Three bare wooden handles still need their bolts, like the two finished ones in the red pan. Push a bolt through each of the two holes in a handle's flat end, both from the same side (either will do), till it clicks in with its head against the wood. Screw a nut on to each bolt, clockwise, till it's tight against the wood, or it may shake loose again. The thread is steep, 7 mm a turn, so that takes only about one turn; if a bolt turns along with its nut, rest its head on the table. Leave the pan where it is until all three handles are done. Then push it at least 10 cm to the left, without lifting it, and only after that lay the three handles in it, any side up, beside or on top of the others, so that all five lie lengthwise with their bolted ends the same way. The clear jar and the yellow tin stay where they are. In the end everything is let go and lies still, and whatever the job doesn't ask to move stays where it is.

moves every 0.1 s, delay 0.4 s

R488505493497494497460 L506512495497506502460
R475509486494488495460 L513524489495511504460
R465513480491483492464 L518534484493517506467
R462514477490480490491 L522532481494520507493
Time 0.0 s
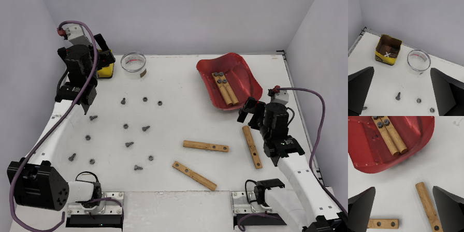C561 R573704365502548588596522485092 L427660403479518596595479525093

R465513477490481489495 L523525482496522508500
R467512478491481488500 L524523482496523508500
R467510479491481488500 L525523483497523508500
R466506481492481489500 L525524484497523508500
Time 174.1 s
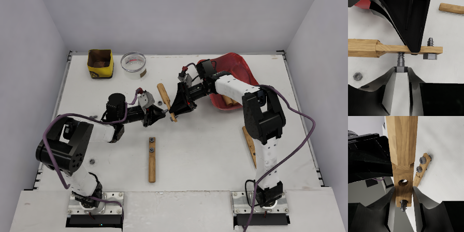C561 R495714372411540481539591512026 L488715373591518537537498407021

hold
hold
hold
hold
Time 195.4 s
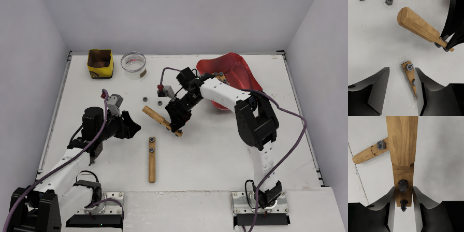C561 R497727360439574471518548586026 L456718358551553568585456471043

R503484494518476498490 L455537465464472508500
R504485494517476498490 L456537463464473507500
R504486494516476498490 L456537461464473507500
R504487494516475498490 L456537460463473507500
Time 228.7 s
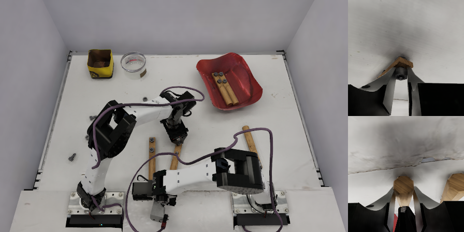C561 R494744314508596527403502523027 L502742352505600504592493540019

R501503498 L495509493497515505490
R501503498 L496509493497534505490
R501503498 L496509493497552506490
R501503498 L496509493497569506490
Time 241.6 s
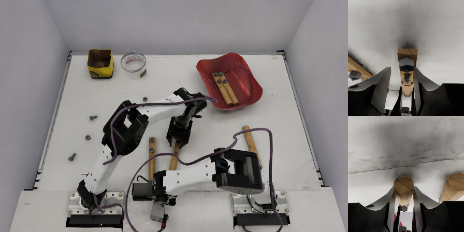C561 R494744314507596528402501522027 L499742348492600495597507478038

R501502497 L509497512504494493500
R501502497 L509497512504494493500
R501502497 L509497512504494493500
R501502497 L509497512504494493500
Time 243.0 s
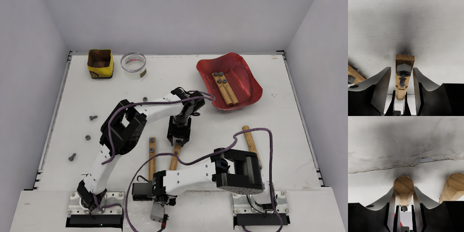C561 R494744314507596528402501522027 L503742352499600500599501486038

R501502497 L496495494
R501502497 L496495495
R501502497 L498496497
R501502497 L500497498
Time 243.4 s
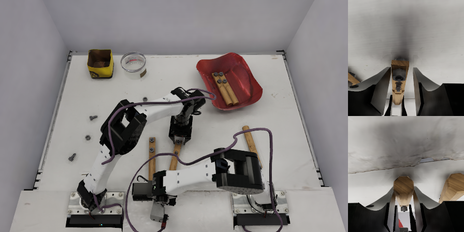C561 R494744314507596528402501522027 L503742353499600501599501486038

R501502497
R501502497 L502499500
R501502497 L503499501
R501502497 L503499501
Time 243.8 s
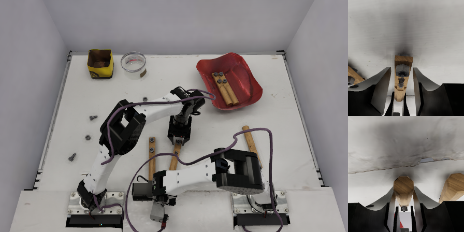C561 R494744314507596528402501522027 L501741351497600499599502486038

R501502497 L503499502
R501502497 L502500501
R501502497
R501502497
R501502497
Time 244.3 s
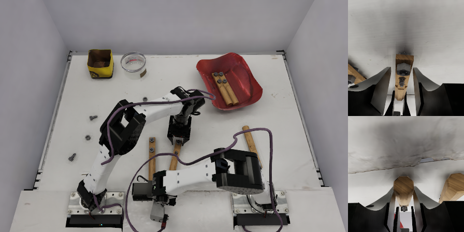C561 R494744314507596528402501522027 L501741351497600499599502486038

R501502497 L503501501500501499500
R501502497 L506501501501503498500
R501502497 L506501502501502498500
R501502497 L505502502
R501502497 L505502502501501498462
R501502497 L505502502501501499462
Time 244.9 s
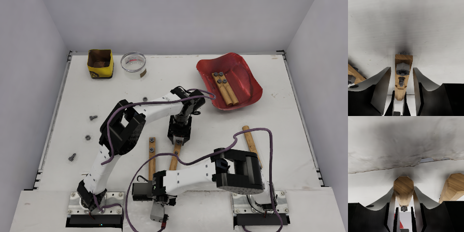C561 R494744314507596528402501522027 L502741352498600499599502485038

R501502497 L504502502501501499475
R501502497 L503502502501500499482
R501502497 L503502501501500499481
R501502497 L503502501501500499481
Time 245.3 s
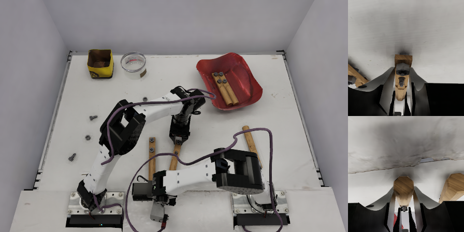C561 R494744314507596528402501521027 L502741352499600499599501484019

R501502497 L500507500500508500490
R501502497 L497512498500515500490
R501502497 L497512498500515500490
R501502497 L497512498500534500490
R501502497 L497512498500552501490
R501502497 L498512498500570501490
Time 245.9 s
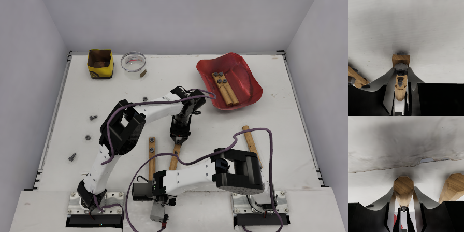C561 R494744314507596528402501521027 L502741352499600499598500479019

R501502497 L497512498500579502490
R501502497 L497512499500579503490
R501502497 L496512499499577503490
R501502497 L496512499499569503490
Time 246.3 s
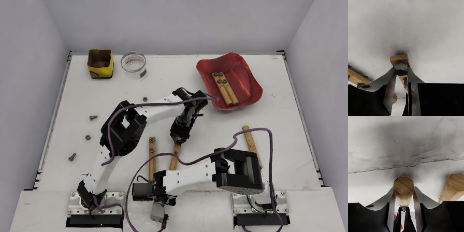C561 R494744314507596528402501521027 L503741351501600501583500444019

R501502497 L495513499499562503490
R501502496 L494512499499557502490
R501502497 L495512500499554502490
R501502497 L495512500499553502490
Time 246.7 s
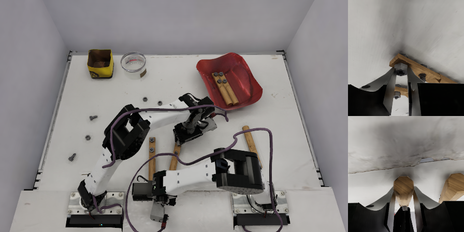C561 R494744314507596528402501522027 L504741351501600501517501402019

R501502497 L495512499499552502490
R501502497 L495512499499552502490
R501502497 L495512499499552502490
R501502497 L495512499499552502490
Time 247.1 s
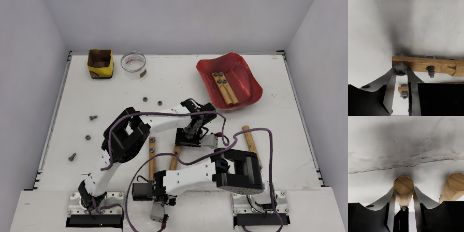C561 R494744314507596528402501522027 L504741350501600501472501404019

R501502497 L495512499499552502490
R501502497 L497505500499546501490
R501502497 L499498501499541501490
R501502497 L500498501499528501490
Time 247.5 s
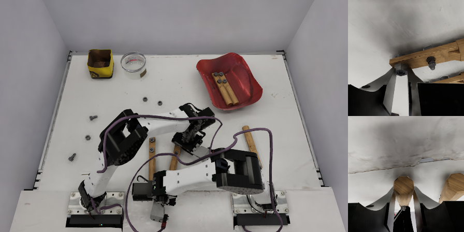C561 R494744314507596528402501522027 L503741350500600500431500428019

R501502497 L500499501499518500490
R501502496 L500499501500509499490
R501502497 L500499501500505499490
R501502497 L500499501500503498490
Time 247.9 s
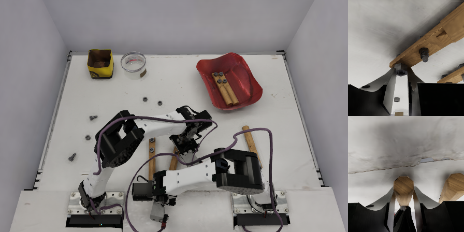C561 R494744314507596528402501522027 L503741349498600499408498460019

R501502497
R501502497
R501502497
R501502497
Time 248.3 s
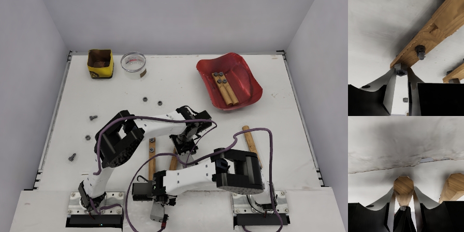C561 R494744314507596528402501522027 L503741349498600499406497467019

R501502497
R501502497
R501502497
R501502497
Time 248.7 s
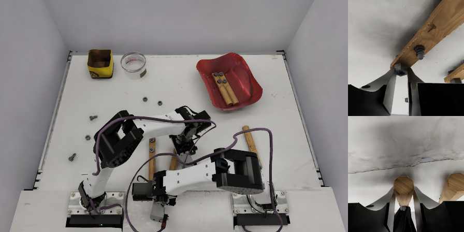C561 R494744314507596528402501522027 L503741349499600499405498469019

R501502497 L500499501500499500520
R501502497 L500499501500499500520
R501502496 L500499501500499500518
R501502496 L496502497
R501502497 L494505495498499504500
R501502497 L494505495498499504500
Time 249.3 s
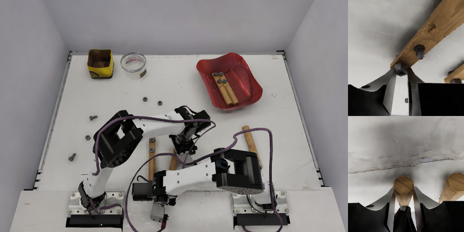C561 R494744314507596528402501522027 L504741350502600500405502468036

R501502497 L494505495498500504500
R501502497 L494495495498500504500
R501502497 L495484496498500503500
R501502497 L497484497499492502500
R501502496 L499487498499484501500
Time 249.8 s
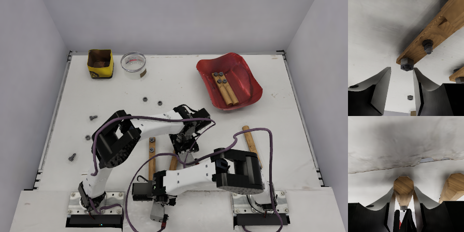C561 R494744314507596528402501522027 L504740351502600500405502468038

R501502497 L499493498499465501500
R501502497 L498497498499449501500
R501502497 L499502498499437501500
R501502497 L496509496497430502500
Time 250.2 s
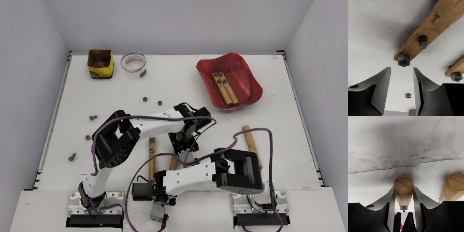C561 R494744314507596528402501522027 L504737350501600499407501464038

R501502496 L494511494496427503500
R501502497 L494509495497425503500
R501502497 L495508497497424502500
R501502497 L496507497498424502500
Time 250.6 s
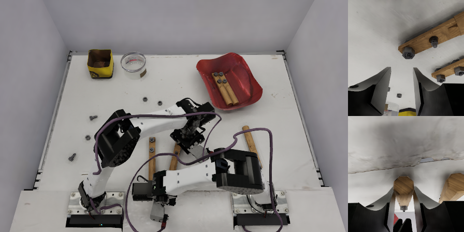C561 R494744314507596528402501522027 L505734351503600501435503424038

R501502497 L496508497498424502500
R501502497 L498508497498424502500
R501502496 L499511499498436501500
R501502497 L500513501498449501500
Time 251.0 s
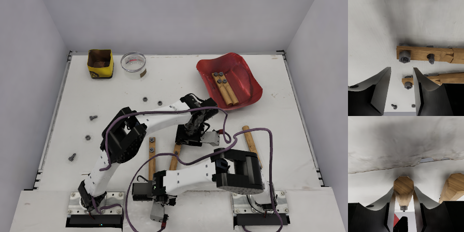C561 R494744314507596528402501522027 L504735351502600501499501400038

R501502497 L501512502499467501500
R501502497 L503515500499480501500
R501502497 L503517500499490501500
R501502496 L503519500500495501500
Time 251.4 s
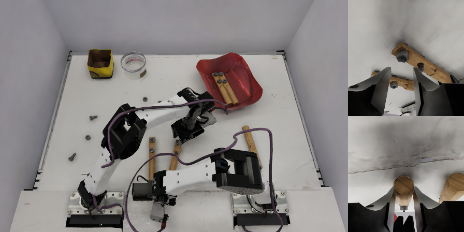C561 R494744314507596528402501522027 L503735352501600501558500419038

R501502497 L502518501
R501502497 L503517502
R501502497 L503517502
R501502497 L502517501
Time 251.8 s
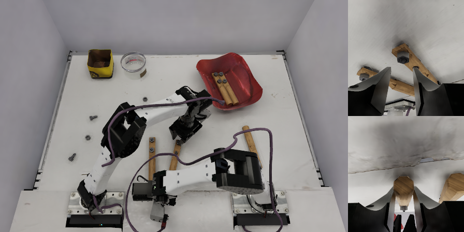C561 R494744314507596528402501522027 L503736351500600500570500429038

R501502497 L502515501
R501502496 L502513502
R501502497 L503512502
R501502497 L503512502
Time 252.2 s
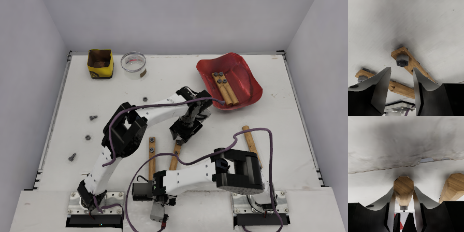C561 R494744314507596528402501522027 L503738352500600500571500429038

R501502497 L502511501
R501502497 L501507501
R501502497 L500503500
R501502497
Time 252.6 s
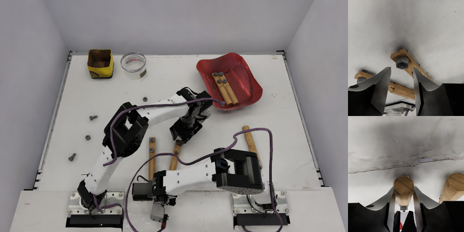C561 R494744314507596528402501522027 L503739352500600500571500430038

R501502496 L498501499
R501502497 L498500499
R501502497 L498500499
R501502497
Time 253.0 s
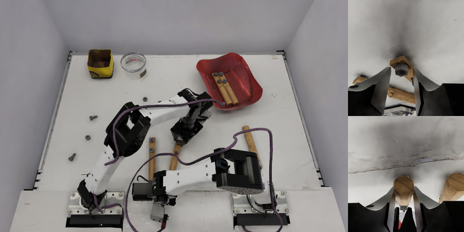C561 R494744314507596528402501522027 L504741352500600501571500430038

R501502497
R501502496
R501502496 L498499498
R501502497 L497498496
R501502497 L497498497
R501502497 L499496499
R501502497 L500495500500500499462
R501502497 L500495500500500499462
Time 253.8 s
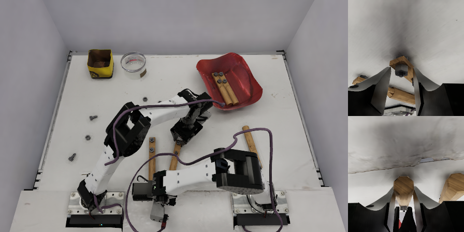C561 R494744314507596528402501522027 L503742352499600500571500430038

R501502497 L499496501501500499476
R501502496 L500496501501500499482
R501502497 L500496500501500499482
R501502497 L500496500501500499482
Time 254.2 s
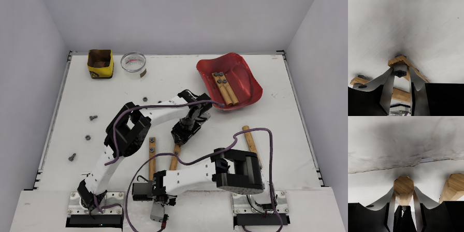C561 R494744314507596528402501522027 L503742351499600499572500430019

R501502497 L500502500501508499490
R501502496 L499507499501515499490
R501502496 L498508499501516500490
R501502497 L498507499501530500490
R501502497 L498507499500544502490
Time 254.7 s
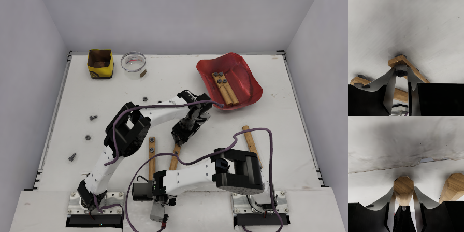C561 R494744314507596528402501522027 L503742351500600499571500430019

R501502496 L498508499500552502490
R501502497 L498508499500555502490
R501502497 L500500500500500500490
R501502497 L500500500500500500490
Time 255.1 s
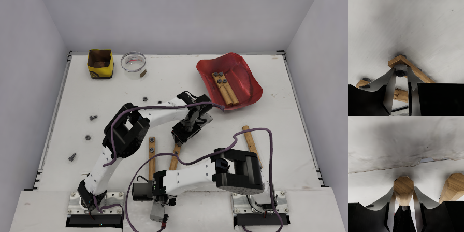C561 R494744314507596528402501522027 L503742351502600500556499417019

R501502496 L500500500500494500490
R501502496
R501502497
R501502497 L501500499499498500517
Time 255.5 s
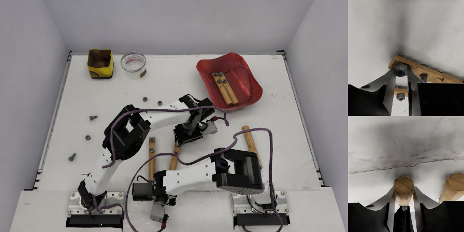C561 R494744314507596528402501522027 L503742351502600501534500406019

R501502497 L501500500499498500517
R501502496 L501500499499499500515
R501502497
R501502497
R501502497
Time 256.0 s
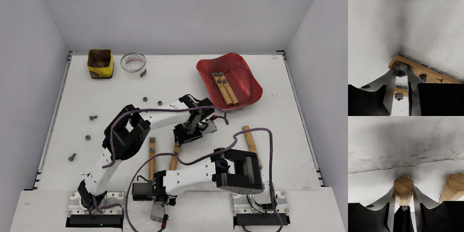C561 R494744314507596528402501522027 L503742351502600501535501406033

R501502496
R501502496 L501488500
R501502497 L501475501
R501502497 L502464501500500500508
R501502496 L501457501501500500508
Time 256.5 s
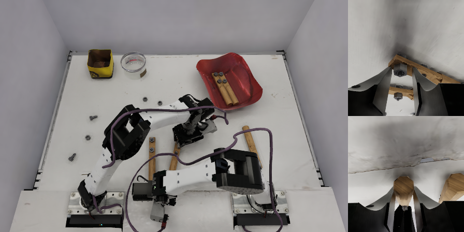C561 R494744314507596528402501522027 L503742350502600501535500406035

R501502497 L499467500500481500506
R501502497 L497477499499462500500
R501502496 L496485498499446500500
R501502496 L497489501500436499500
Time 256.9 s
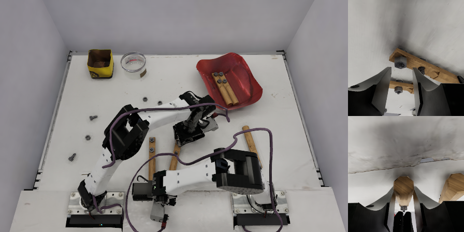C561 R494744314507596528402501522027 L504735351501600500536500407042

R501502497 L499490502500432499500
R501502497 L501490502501430498500
R501502496 L501490501501430498500
R501502497 L501491500501429498500
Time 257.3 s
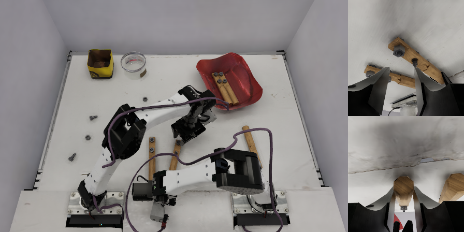C561 R494744314507596528402501522027 L503732350500600499568499427042

R501502497 L504492503502429498500
R501502497 L505493505502429498500
R501502496 L499496519503440498500
R501502496 L493498533503452498500
